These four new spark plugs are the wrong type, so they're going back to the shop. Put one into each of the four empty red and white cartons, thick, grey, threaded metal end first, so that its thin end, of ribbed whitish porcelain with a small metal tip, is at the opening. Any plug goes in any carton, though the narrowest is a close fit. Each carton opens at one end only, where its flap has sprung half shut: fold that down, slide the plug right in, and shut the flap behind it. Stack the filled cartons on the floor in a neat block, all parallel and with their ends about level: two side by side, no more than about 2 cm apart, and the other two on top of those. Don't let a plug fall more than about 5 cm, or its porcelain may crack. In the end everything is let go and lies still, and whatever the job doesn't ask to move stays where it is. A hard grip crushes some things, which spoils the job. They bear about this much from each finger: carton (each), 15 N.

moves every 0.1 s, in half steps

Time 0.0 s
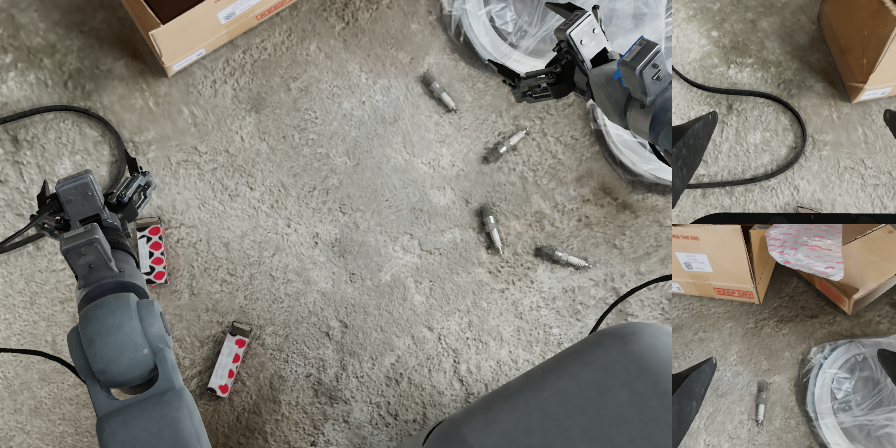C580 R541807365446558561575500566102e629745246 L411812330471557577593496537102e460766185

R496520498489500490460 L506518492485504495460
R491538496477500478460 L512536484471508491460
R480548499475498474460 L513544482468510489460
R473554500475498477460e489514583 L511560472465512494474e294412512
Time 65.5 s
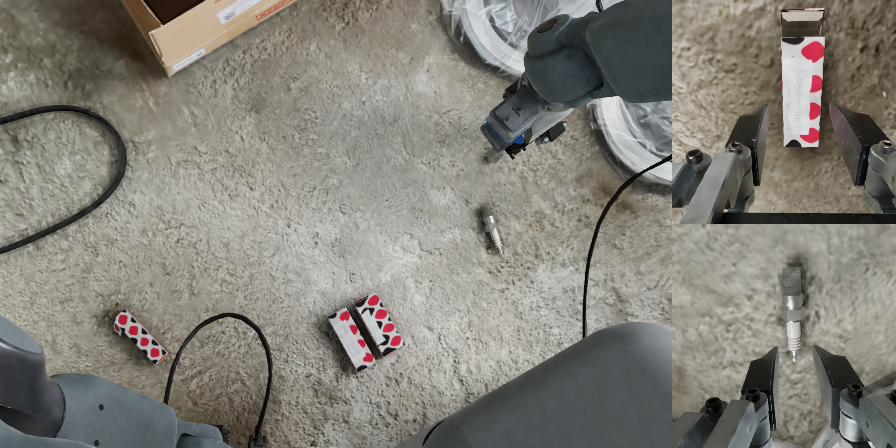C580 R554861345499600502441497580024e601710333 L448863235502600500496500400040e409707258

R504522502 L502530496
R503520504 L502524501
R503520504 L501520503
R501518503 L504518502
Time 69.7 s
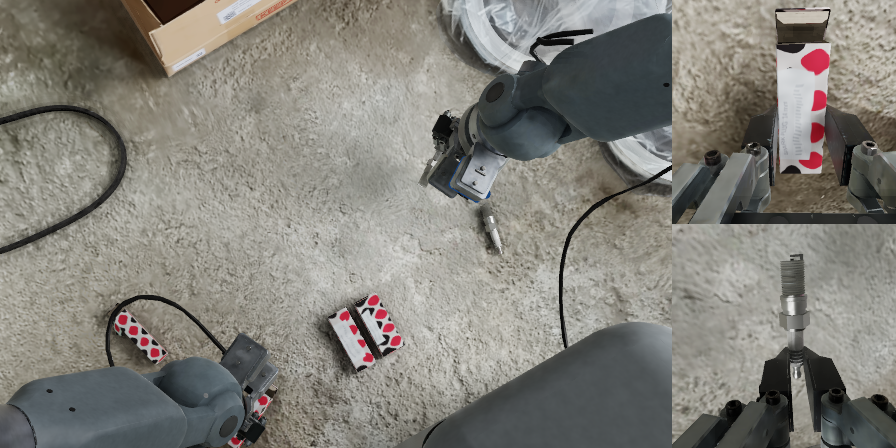C580 R523856338476596514417472548009e595712334 L458861251511599495584488447028e400710242

R441494480506480512492 L525500577497476492500
R439494479504478511492 L529500574495476491500
R441494480504478511492 L527500568495476491500
R441494485506480512492e485512499 L529500569496476489500
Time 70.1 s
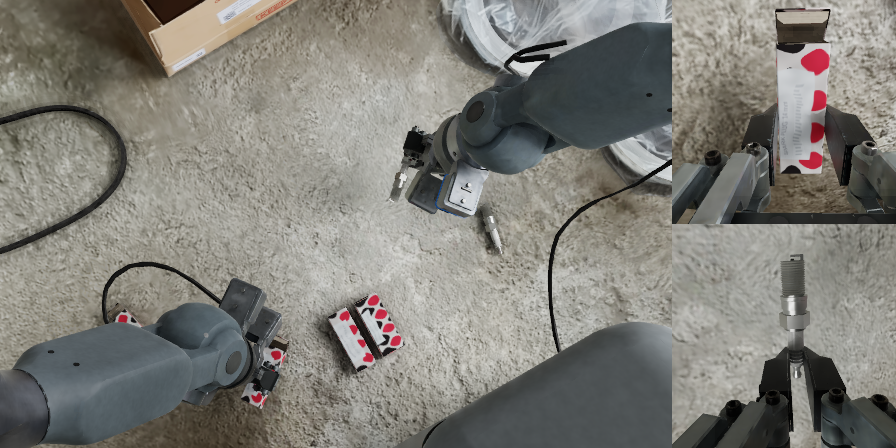C580 R512855334466593513413464534009e591714335 L464861264519598494591480463028e403711247

R443494486505480513492e486514498 L529500569496476489500e517506528
R442496483503480512492 L529500569498476490500e520504532
R441494485501480512492 L528500571500476491500
R441494485501480512492 L526500570498474490500
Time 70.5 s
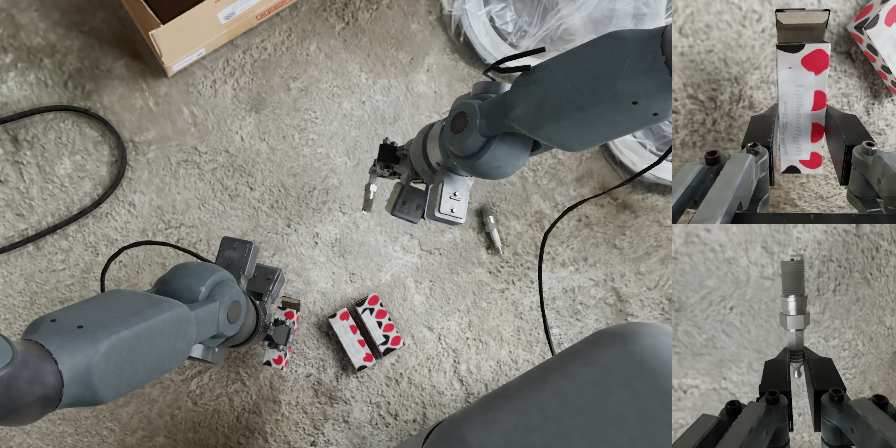C580 R500854330456590509413455521010e587716335 L471861277527596495594473480028e406713251

R443494488504480511492 L530500568498476490500
R442494487503480512491 L529500569499476488500
R440494487503478512492 L531500568499476488500
R443496488501480512491 L528500567501476489500e521512521
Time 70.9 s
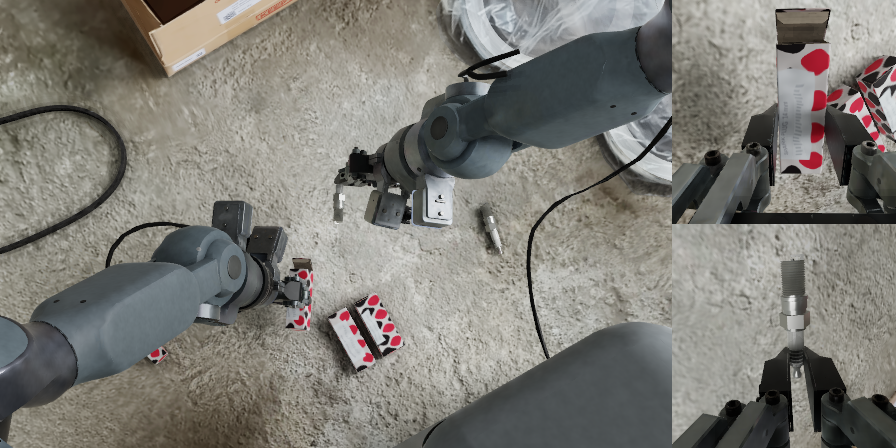C580 R488853327447585503415447507010e581717336 L477860291536593500593464497028e409717253

R447498486501480512491e480518495 L524500556501476489500e515508516
R452498488501482512491e485518495 L514500540500480491500
R457500488500486509491 L509502531501482494500
R464498492499488506491 L512500526501486494500
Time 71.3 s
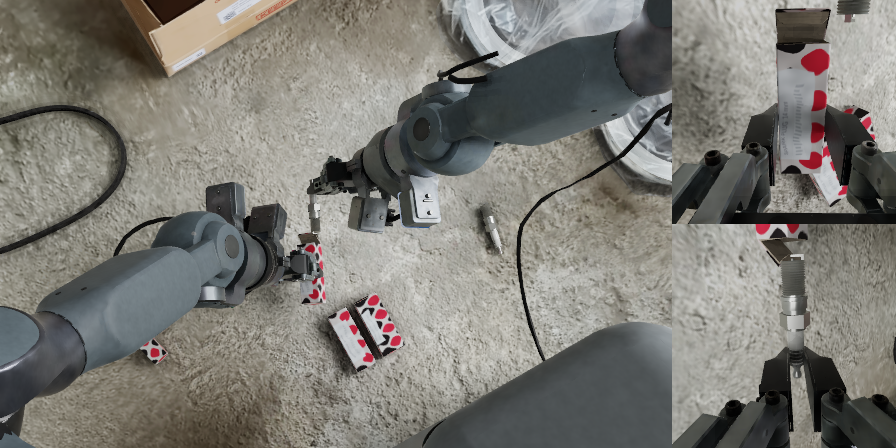C580 R479853323442581496419442497010e577720335 L481860298541591505591459510028e411718254

R476498495500494504491 L507500517500490496500
R482500496 L503500508
R484500492
R483500490 Le504492511
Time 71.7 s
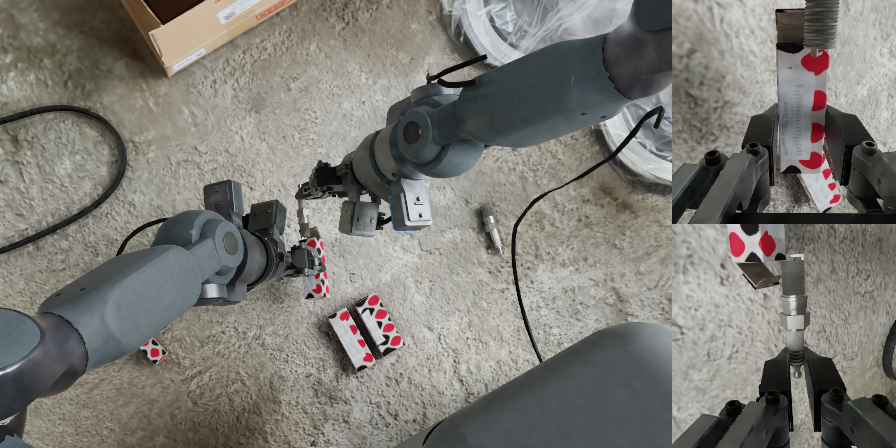C580 R476853322441580495420440495010e575721335 L481860300542591507590458513028e411719254

R486502493 Le505490513
R484502492
R486502493
R487502494
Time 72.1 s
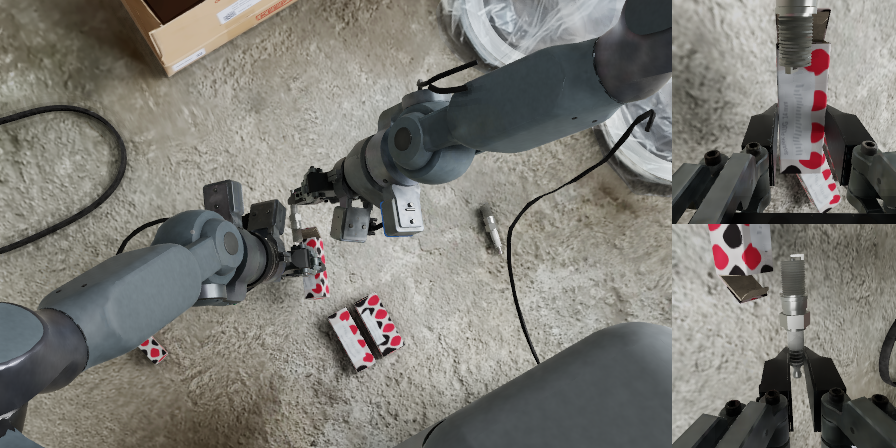C580 R473853320440580495420440495010e573722335 L481860300542591507590458513028e412718255

R493500497
R497500501
hold
hold
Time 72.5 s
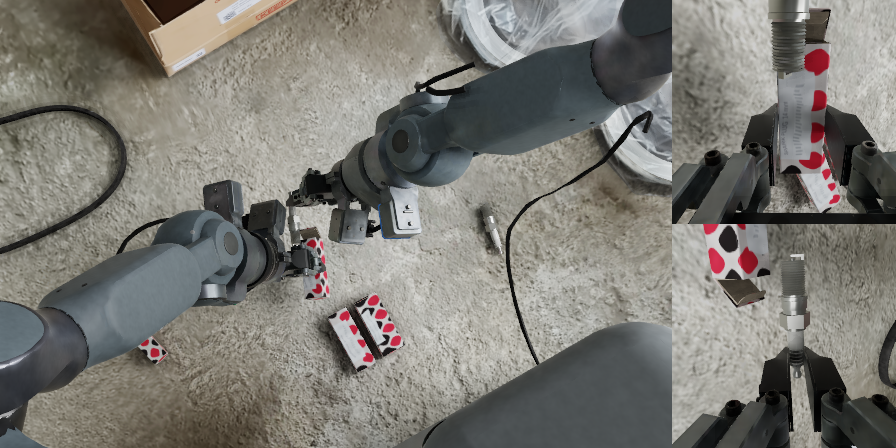C580 R473853320441580495420440495010e573722335 L481860300542591507590458513027e412718255

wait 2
R501498507506496501492
R503496512511492501491
R502496510508494502491
R502494510510494503491
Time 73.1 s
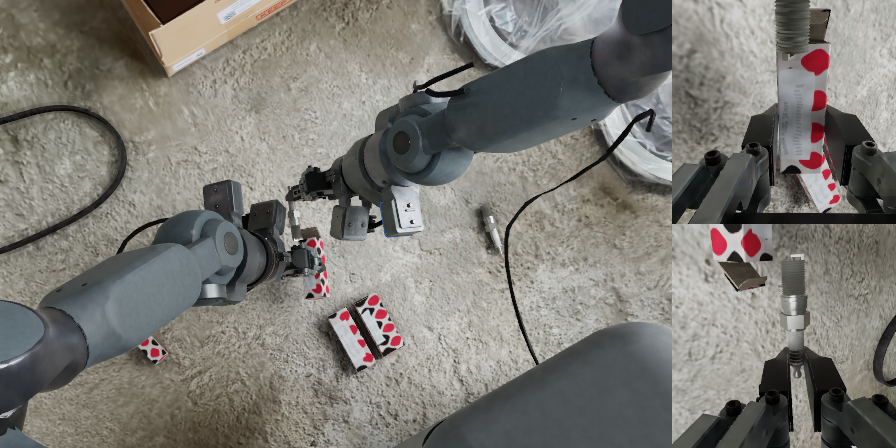C580 R473853322440580498421440488010e573721335 L481860300542591507590458513027e412718255

R506494512514492502491
R505496509511492501491
R503500504513492502491
R502502505519490502491
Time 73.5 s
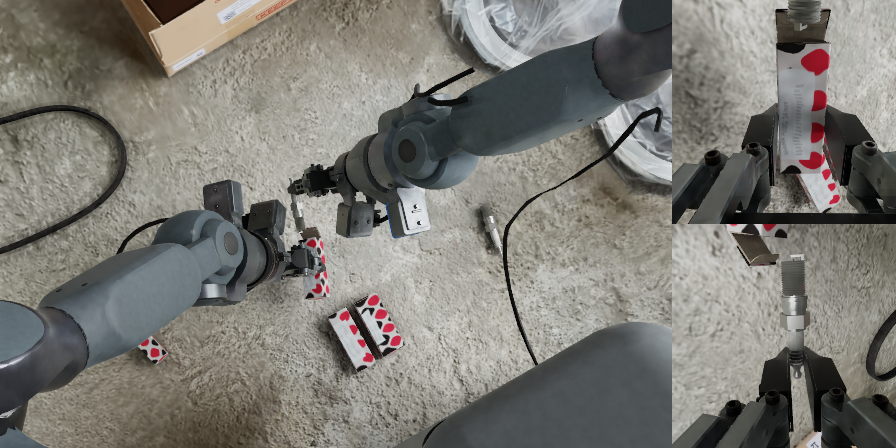C580 R474852325439579503422441478010e573720336 L481860300542591507590458513027e412718255

R504508497511494501491
R504512495
R505512503
R507514503
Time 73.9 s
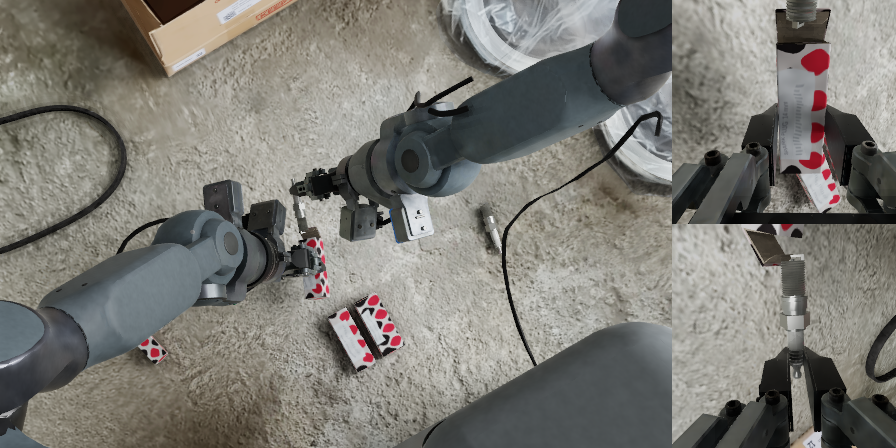C580 R474854325439579504423442475010e572721335 L481860300542591507590458513027e412718255

R507514503
R507516503
R506514501
R507514499
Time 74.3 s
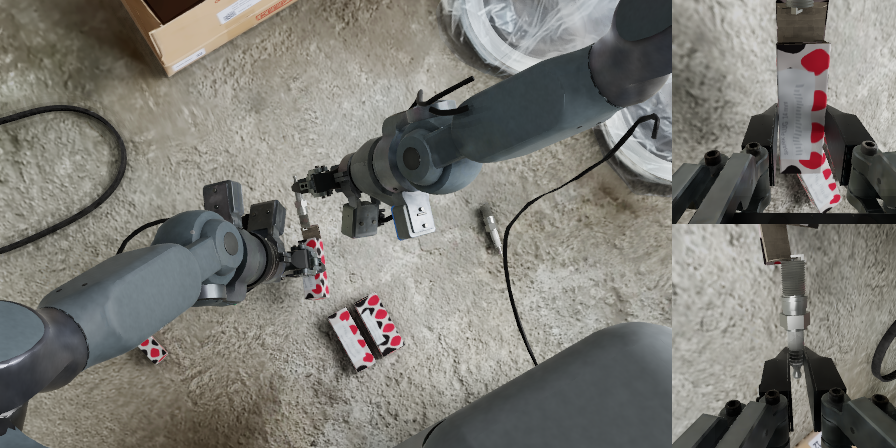C580 R475856326439579504423441475010e572722335 L481860300542591507590458513027e412718255

R508514497496500500491
R510516498494502499491
R510516503494502499491
R509516504494502499491
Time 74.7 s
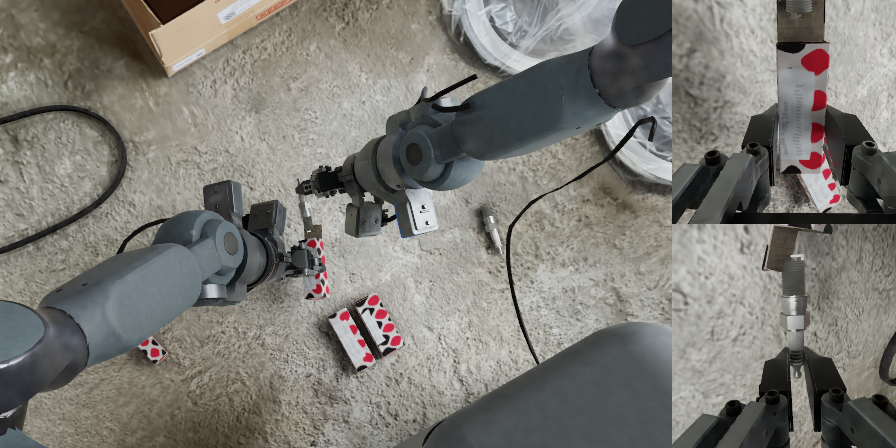C580 R476859326439579502423441478010e572723334 L481860300542591507590458513028e412718255

R507516503494504499491
R504506502490506497491
R499498497486506498491
R495492496492504498491
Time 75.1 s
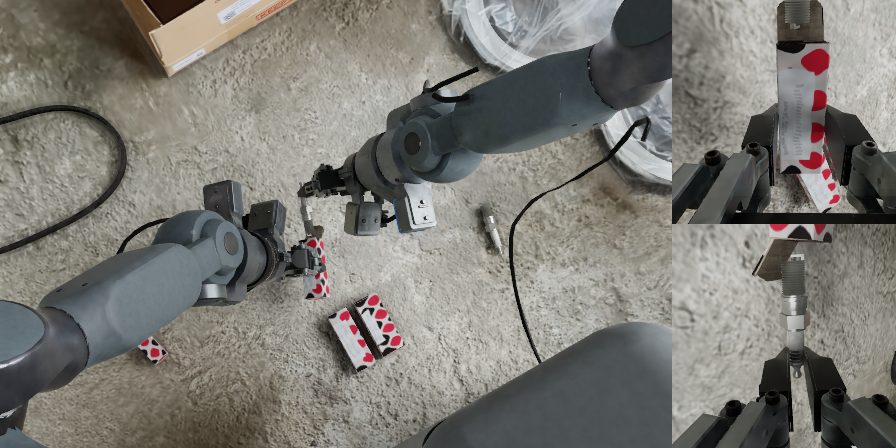C580 R477860325440580498421440486010e572724334 L481860300542591507590458513028e412718255

R496490498
R498492495
R499494493
R502498496
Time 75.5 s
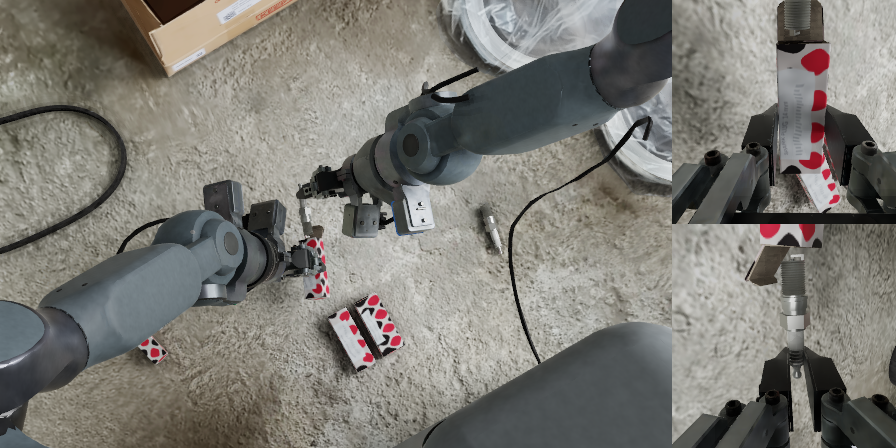C580 R476859324440580498421441486010e572724334 L481860300542591507590458513028e412718255

R502498492
R504500487
R506502483e512508494
R505504485e512508494
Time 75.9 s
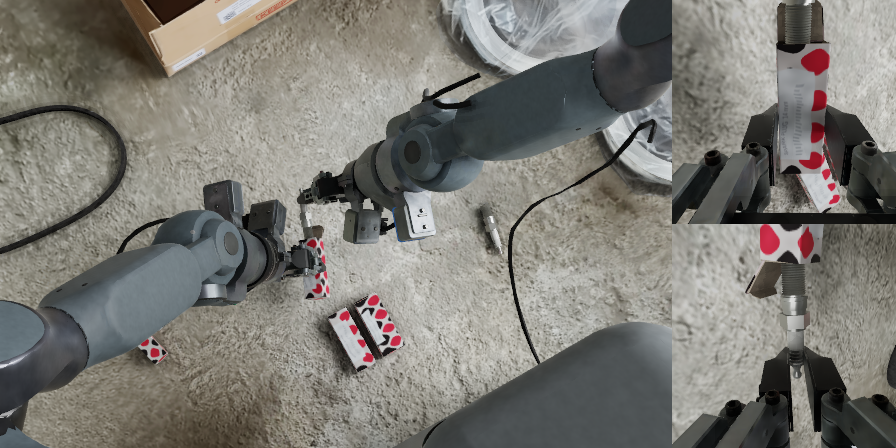C580 R477859322440580498421441486010e573724333 L481860300542591507590458513028e412718255

R502504486
R502502487
R504502482
R505502485
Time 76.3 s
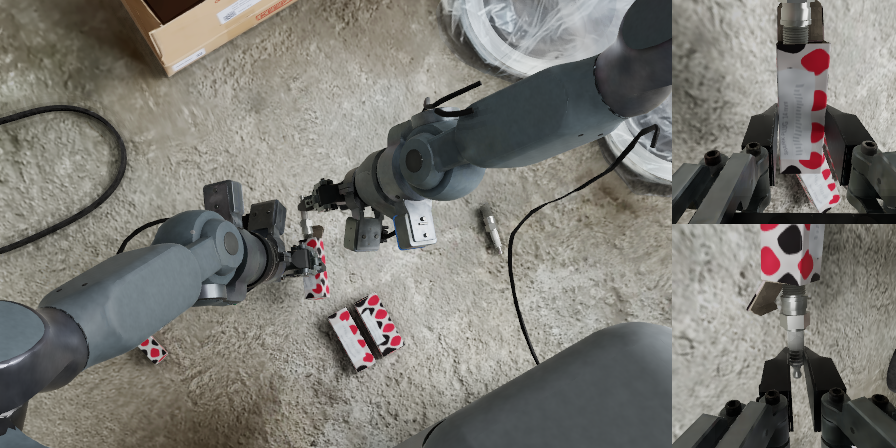C580 R477859319440580498421440486010e574725333 L481860300542591507590458513028e412718255

R505502485
R504502487
R506502483
R506504483496500500491
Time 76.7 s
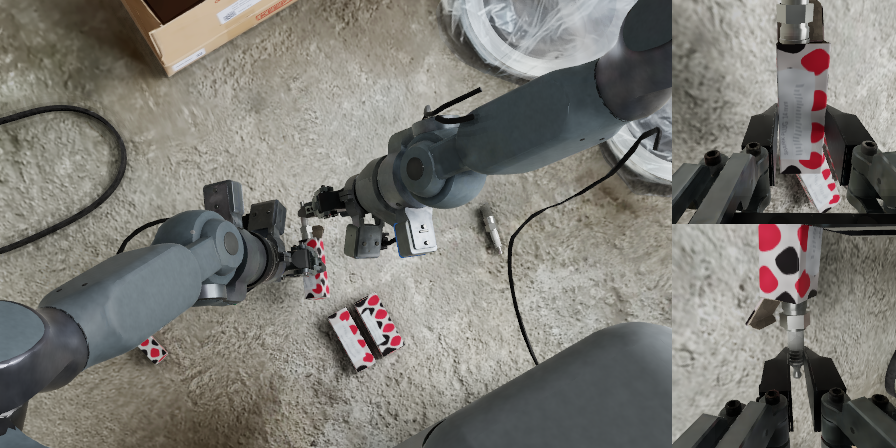C580 R477859317440580498421440487010e574726333 L482860300542591507590458513028e412718255

R507504481492502498491
R509504478490502497491
R506504478492502498491
R504504473493500501491 L496500503
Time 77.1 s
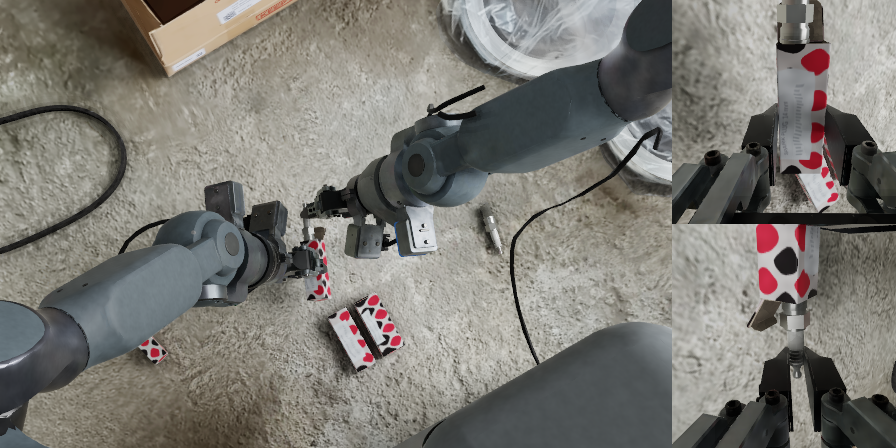C580 R478859317440580497420440491010e575726332 L482860299542590506589457513028e412718255

R504504469491500500491 L496500505
R506504465491500500491 L497500505
R500500500500500500491 L497500507
R500500500 L496500509
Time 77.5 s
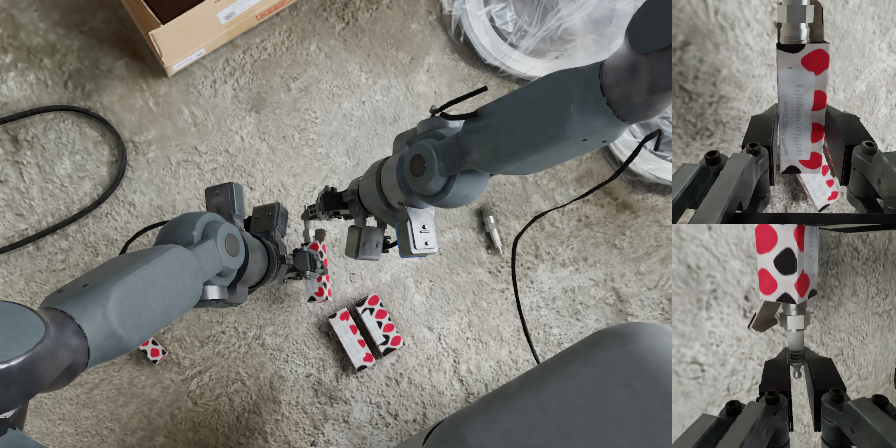C580 R478859316440580497420440493010e575726332 L482860299542590506589457513028e412718255

L496498509
R501502494 L496500505
R502502492 L496500503
R502502496500496500491
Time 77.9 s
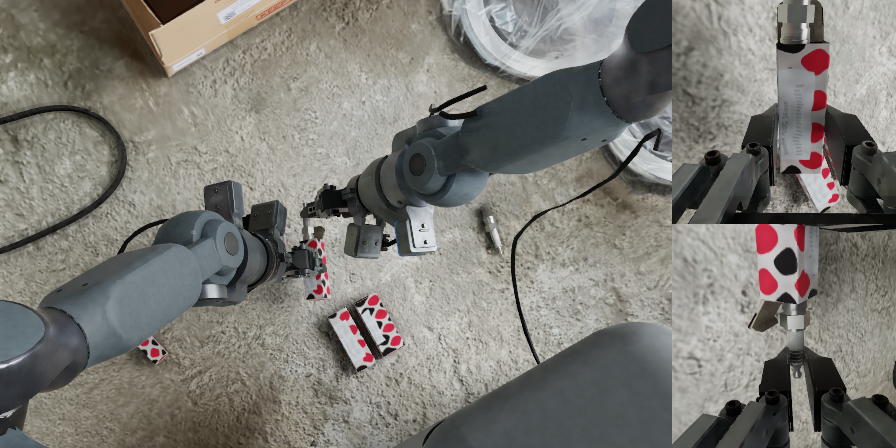C580 R477859317440580497421440492010e575726332 L482860300542590506589457513028e412718255

R501502503503492499491
R502502510505492498491
R502502510506494501491
R504502502 L504500495
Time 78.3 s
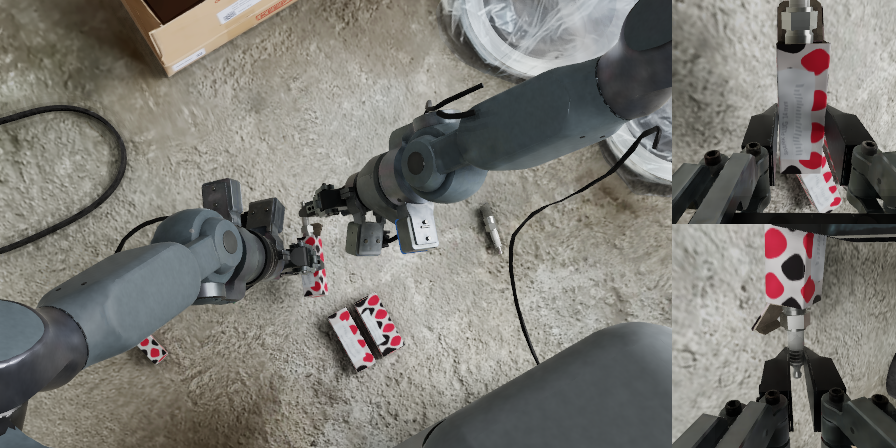C580 R477859317440580497421440487010e574726333 L481860301542591507590458513028e412718255

R506502496 L505500494
R505504494 L505500494
R504502495501498498492 L504500495
R504500497504498497492 L504500497
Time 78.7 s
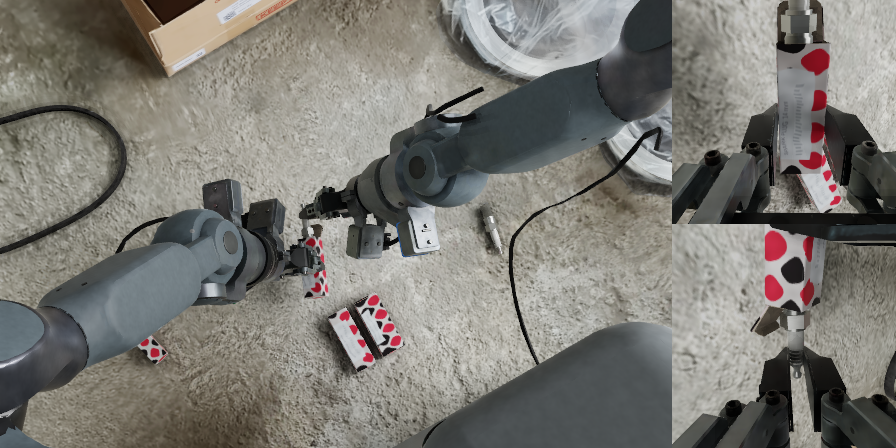C580 R477859317440580497421440486010e574726332 L481860300542591507590458513028e412718255

R505500498
R504502495500500500492
R505502494496502500492
R504502491494504499492
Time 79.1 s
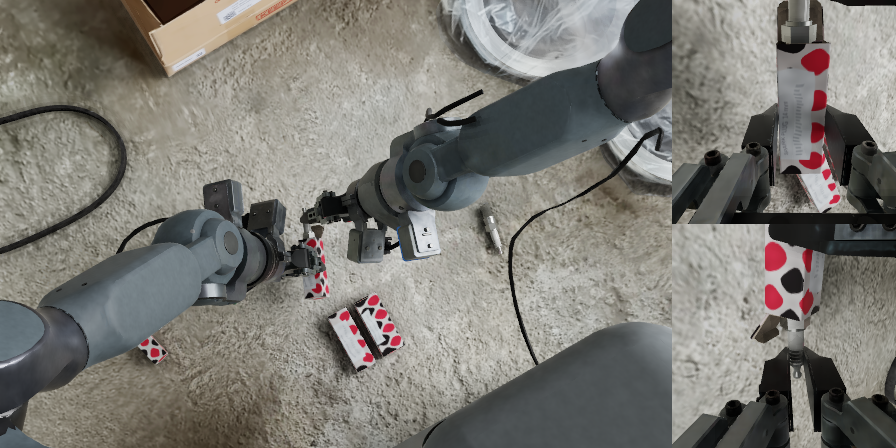C580 R478859315440580496421440487010e574726332 L481860300542591507590458513028e412718255

R504502491492504498492
R503502488492504498492
R503502495494506499492
R503502495496504500492
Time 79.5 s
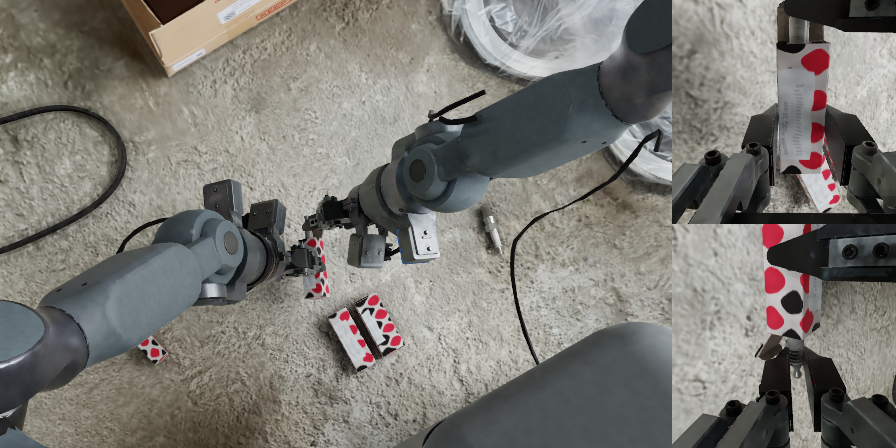C580 R478859312441580493420440492010e575726332 L481860300542591507590458513028e412718255

R503502490496504500492
R503500490496504500492
R503500493
hold
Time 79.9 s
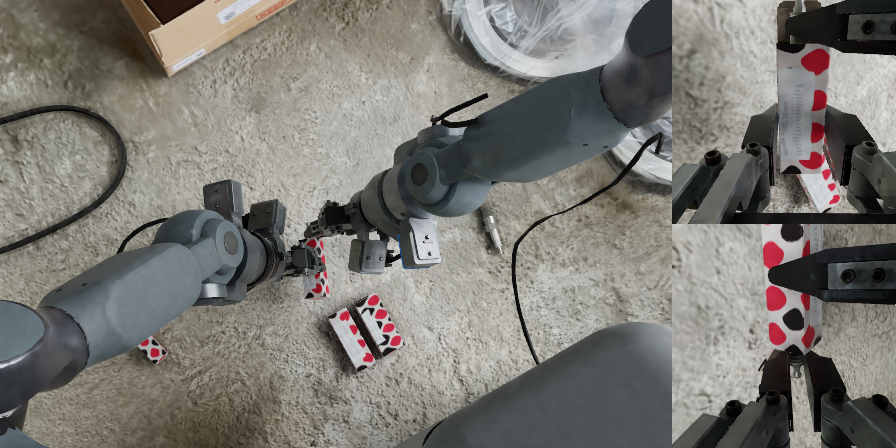C580 R479860310441580492420440494010e576727332 L481860300542591507590458513028e412718255

hold
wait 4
R499500502500500500514
R499500502500500500510
R499500502500500500508
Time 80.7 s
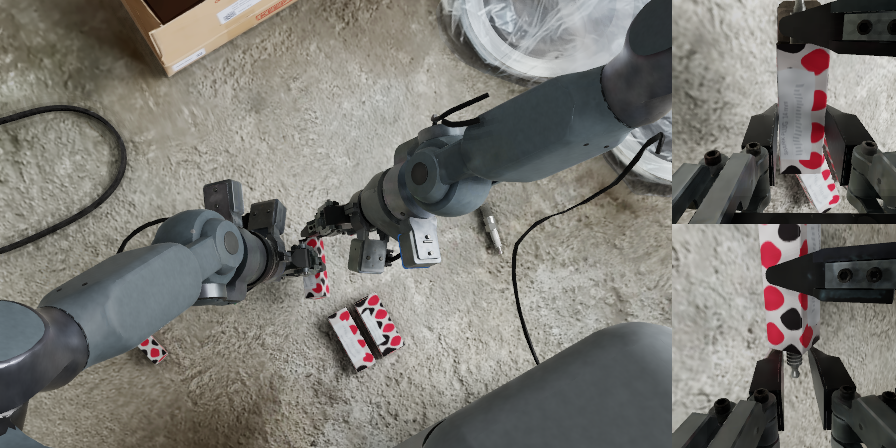C580 R479859310440580492420440495018e576727332 L481860300542591507590458513028e412718255

hold
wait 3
R498502514488492497500
R495502529478484496500
R491502547477482498500
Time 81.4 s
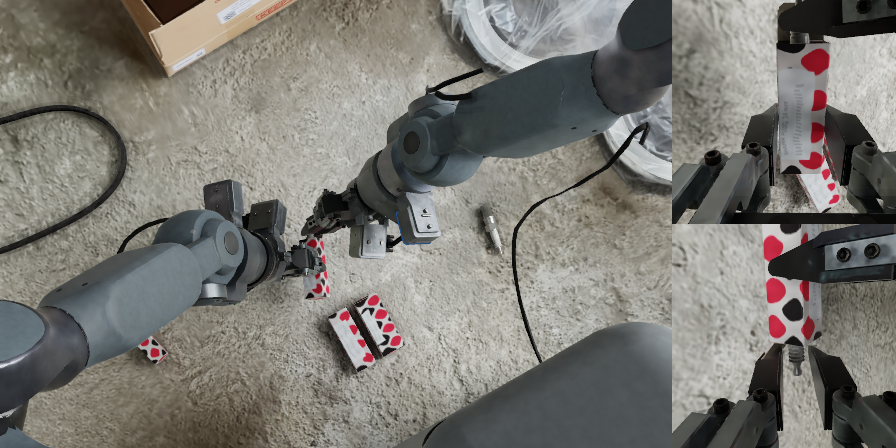C580 R479860311443579478419441495018e573726332 L481860300542591507590458513028e412718255

R489504555479484499500
R491502542489492499482
R495502529500500500482
R498500504500500500489
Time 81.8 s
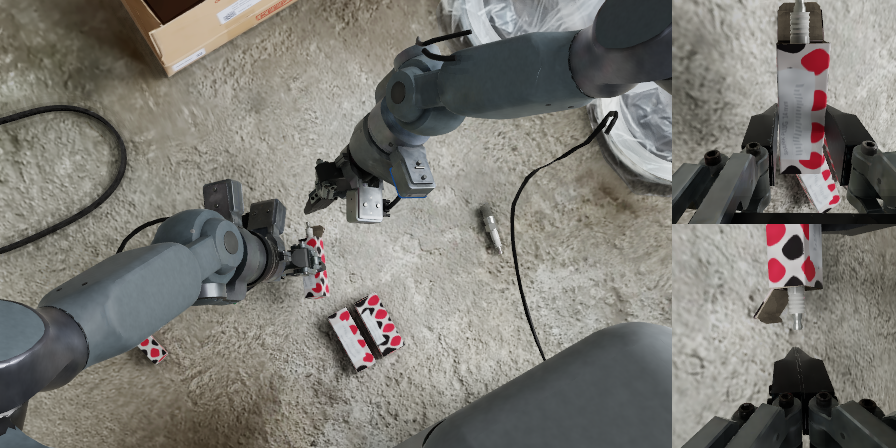C580 R478860318445578470419442495000e568726332 L481860300542591507590458513028e412718255

R497498496
R497498496
R497498496
R500500478
R500500458
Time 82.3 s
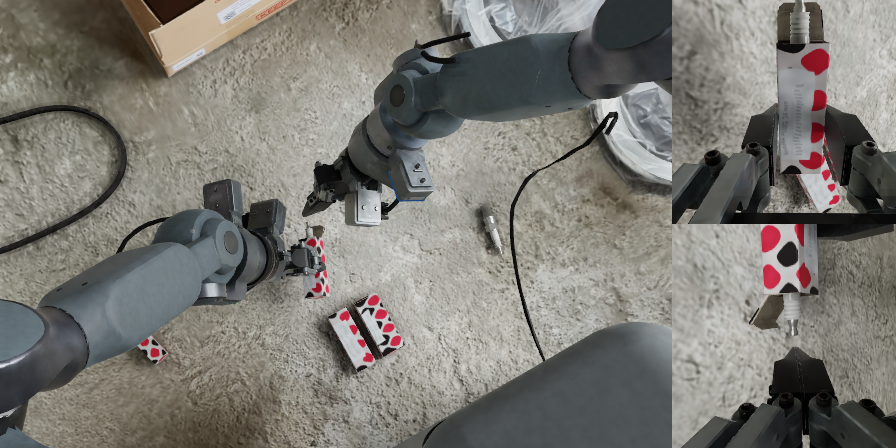C580 R477860316445578470419441495000e568726332 L481860300542591507590458513028e412718256

R506500452 Le504492511
R510502456 Le504490511
R509502471
R507502481
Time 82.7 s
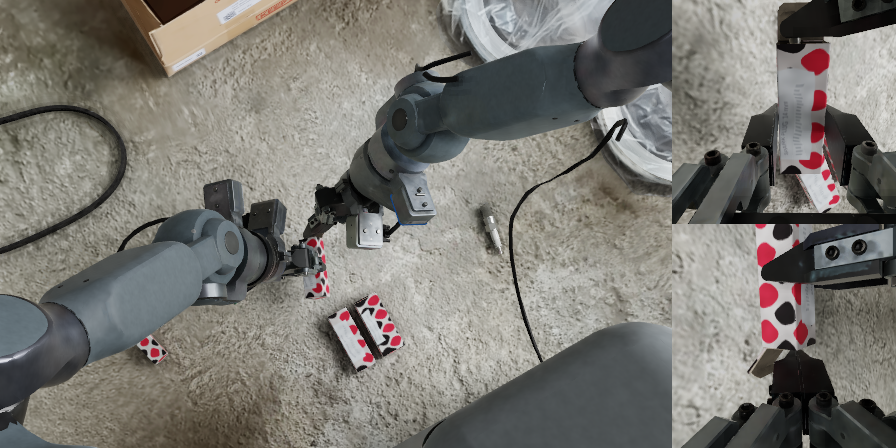C580 R477860309445578469419441495000e569727332 L482860300542591507590458513028e412717257

R506502492
R506502496
R510502520
R516500545
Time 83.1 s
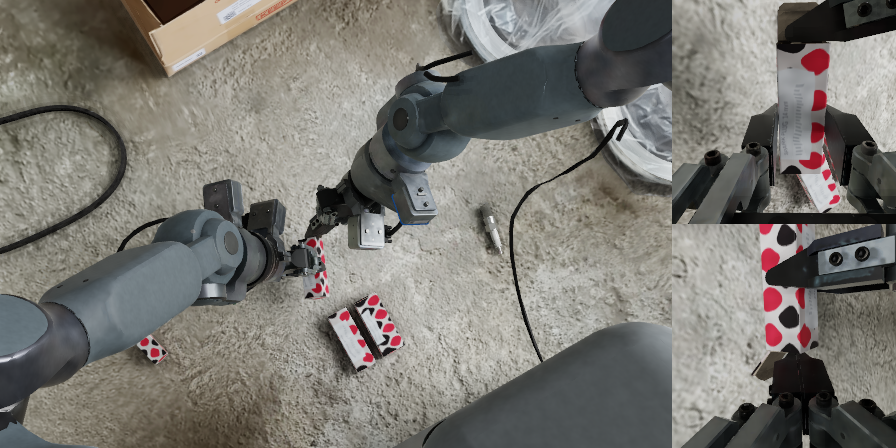C580 R478860310445578468419441495000e570727332 L481860300542591507590458513028e412717257

R524518552
R530534539e509522486
R533540496e512528484 Le504492511
R522530468 Le504492511
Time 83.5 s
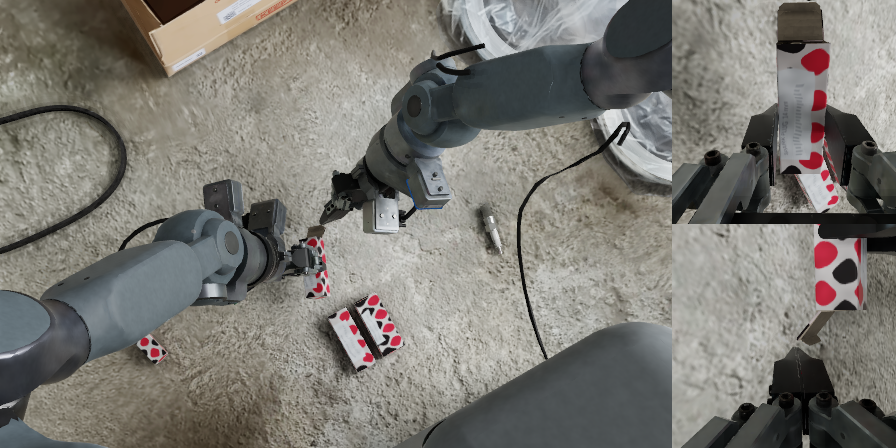C580 R483865314446578470419441495000e571729331 L482860300542591507590457513028e413716258

R501496476
R488470488
R481460502
R478458500
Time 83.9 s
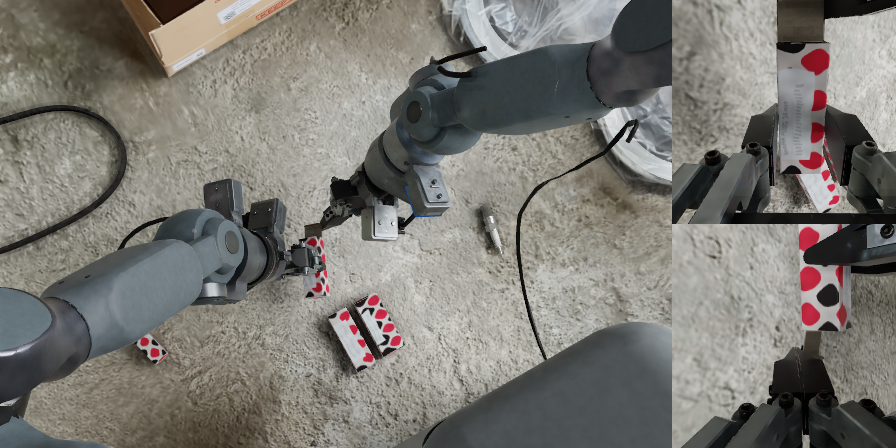C580 R483861312446579470419442495000e572727332 L481860300542591507590458513028e413716258

R481470489
R483478481
R490488480
R493492481
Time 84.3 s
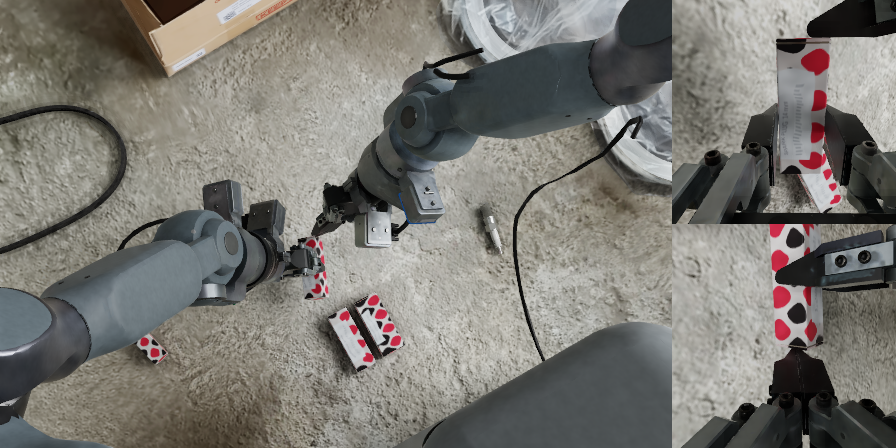C580 R480858309446578470419442495000e573726333 L481860300542591507590458513028e413716258

R496496489
R497498492
R506482516499500502524
R515466538497500501524
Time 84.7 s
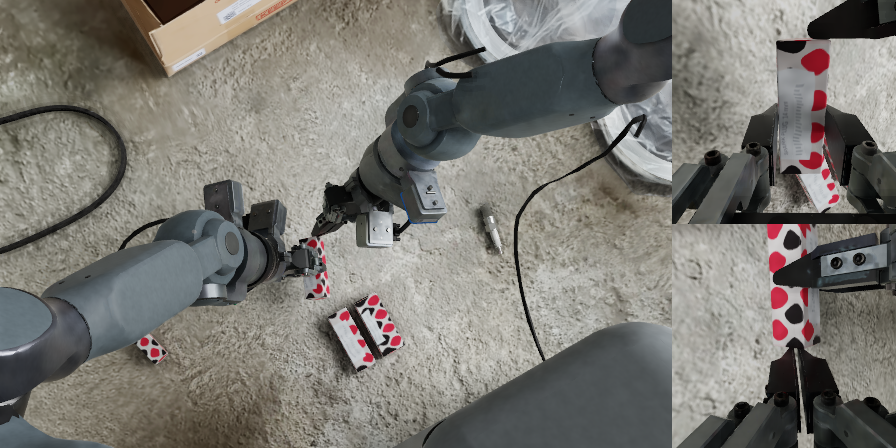C580 R481857310446578469419442495011e575724333 L482860300542591507590457513028e413716258

R536458541503504493520 L509498491500492509500
R552462536509510486506 L519496478498486517500
R556462513506510483500e561462507 L536490466495486515500
R563480497506510483500e555476500 L542492463495484515500
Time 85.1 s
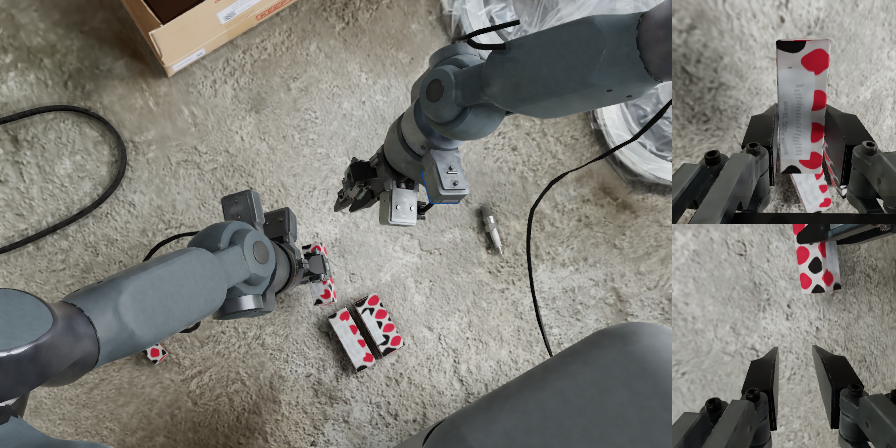C580 R492850318452585477413451498024e584717336 L483860297530595510592469523028e413716258

R562492490507510486500 L549494459495484515500
R571502481505508485500 L557496450495486515500
R551504487503506488500 L541496464496492509500
R550504488503506488500 L541498464494492508500
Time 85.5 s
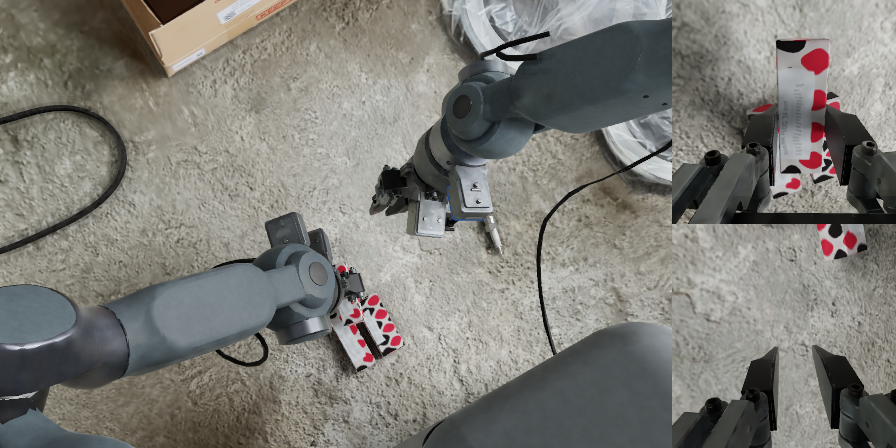C580 R504851316459590483409459501024e591714335 L491859291519598509592479533028e417720260

R561506489505508485500 L534502465495486515500
R578508486507510481500 L556500454492486516500e533552496
R551504487503506488500 L541500464493490510500e520546485
R549504486503504488500e527500491 L534500474494488508500
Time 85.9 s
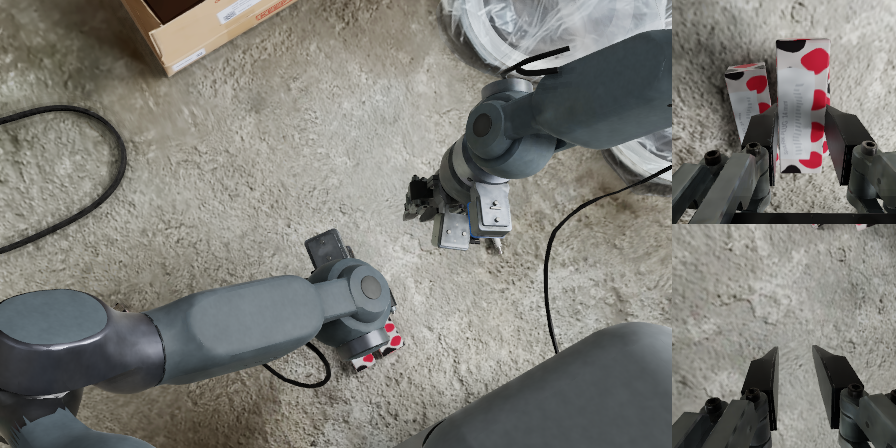C580 R516852314468594489405469505024e596713334 L498859284508599506590490542028e422727260

R563508493505506485500e530502488 L521502479493486514500
R574510485504508482500 L533502474493486514500
R548506488503506488500 L522502482496490509500e525538490
R549512486503506488500 L510502489496496503500e506530478
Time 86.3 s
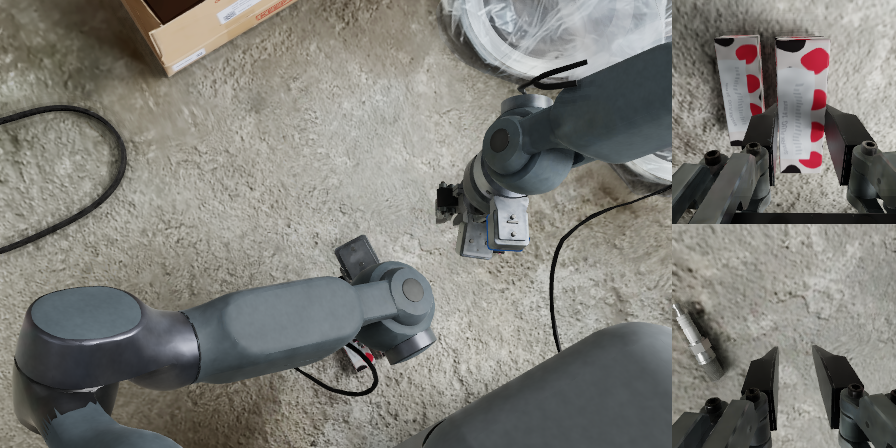C580 R527853313477597494403478509024e600713332 L502859281499600503587499549028e428733261

R558518490504506487500 L501502494
R563520488503506484500 L496502498
R552514489502504487500 L497502496
R531508491502502492500 L497502496e495514482
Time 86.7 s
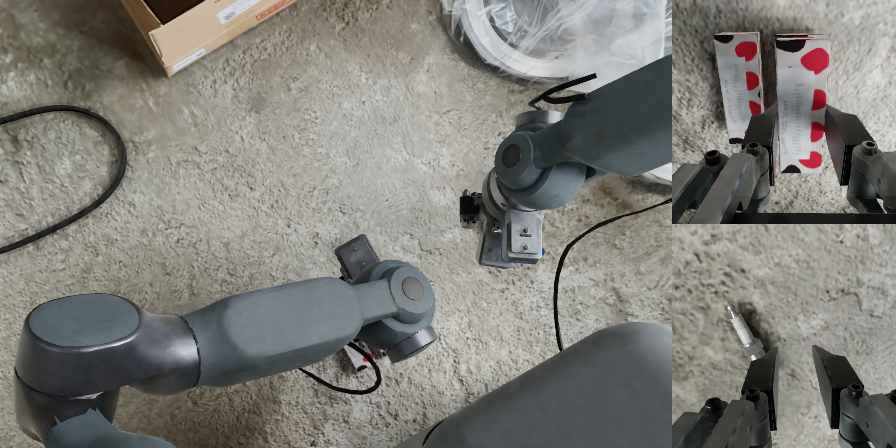C580 R537856311486599497402486512024e601713332 L502859281499600503587499550028e428734259

R528508493502504492500 L497502496e495518478
R525508494503504490500 L500502496
R523508493503504490500
R519508493502502492500
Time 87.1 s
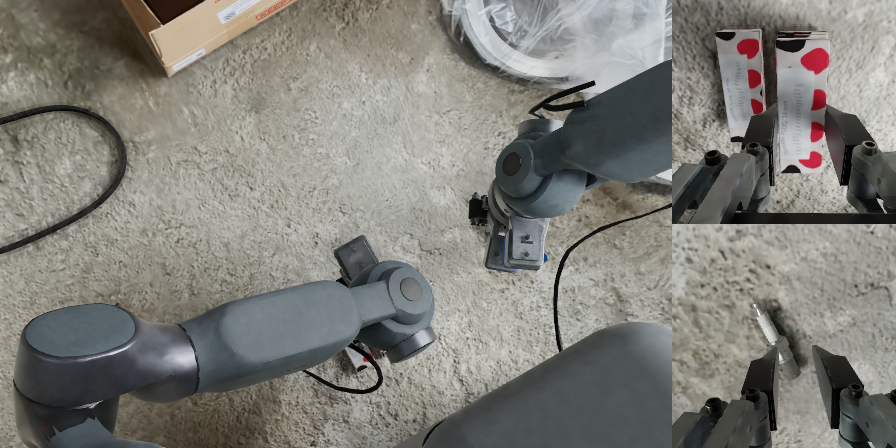C580 R542858311492600499401492514024e601714332 L502859280499600502587499550028e427736257

R517506493501502494500
R517506493501502494500 Le498516481
R518506495501502494500 Le497516479
R516506494501502494500 L502500496
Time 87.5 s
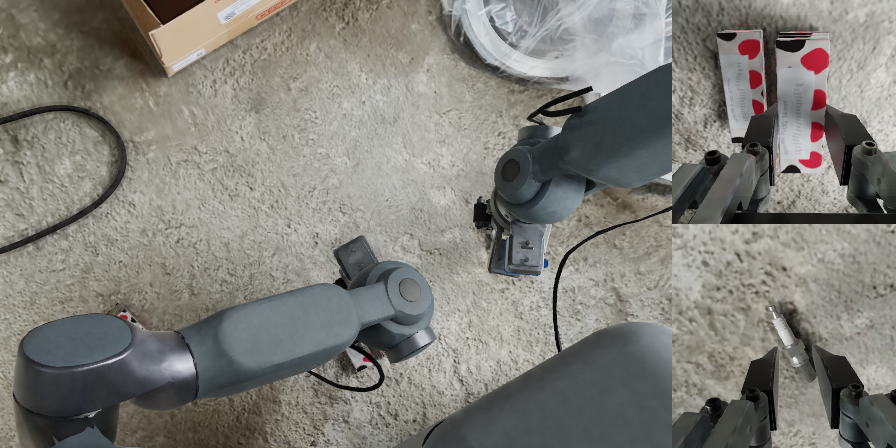C580 R544859310496600500401496516024e600715332 L502859280499600502587499550028e427737255

R512504497
R505502498
R504502500
R504502500
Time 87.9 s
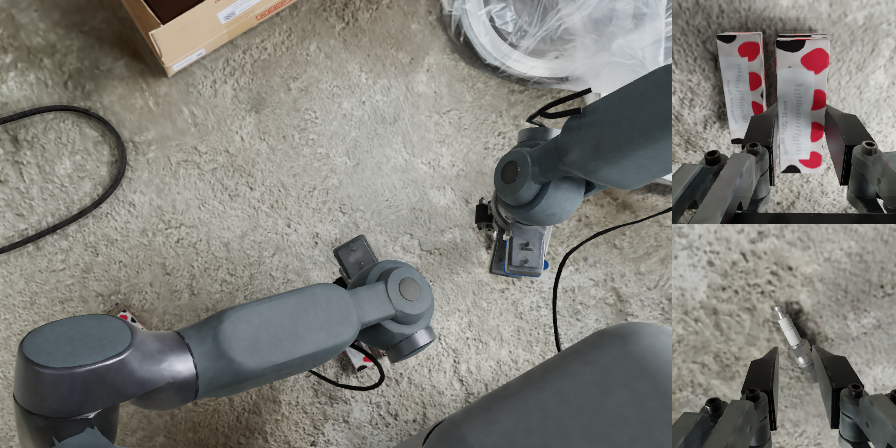C580 R545859310497600500401497516024e600715331 L502859281499600503587499550028e427738255

hold
hold
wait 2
R501500498501514498500 L503512499
R500500500501528498500 L503524499502498501500
